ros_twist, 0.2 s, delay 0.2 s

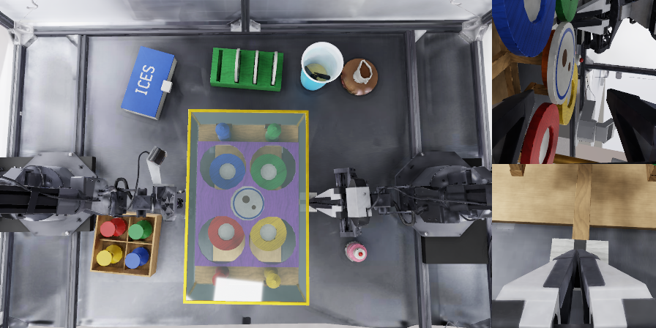R -22 -156 61, -6 84 -53, 100 7 0, 0. L -20 57 124, -1 -97 -26, 1 -26 97, 55. Camera -2 -7 865, 9 1 -100, 0 -100 -1

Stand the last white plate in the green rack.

right_twist: {linear: {x: 0.000, y: 0.000, z: 0.000}, angular: {x: 0.00, y: 0.00, z: 0.00}}
right_gripper: {position: 0.000}
left_twist: {linear: {x: 0.007, y: -0.033, z: -0.010}, angular: {x: 0.00, y: 0.00, z: 0.00}}
left_gripper: {position: 0.055}
